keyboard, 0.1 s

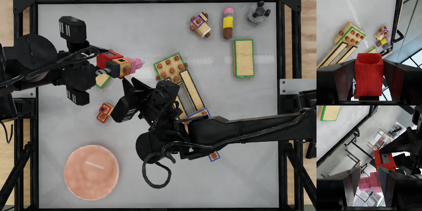R -73 504 62, -61 30 74, -60 -78 -18, 27. L -137 492 118, 65 69 32, 14 -52 84, 38. Camera 716, -1 100 1, 100 1 0

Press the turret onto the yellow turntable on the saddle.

R> w1 L> a1 f4 s2 k4 q3 l1 x38
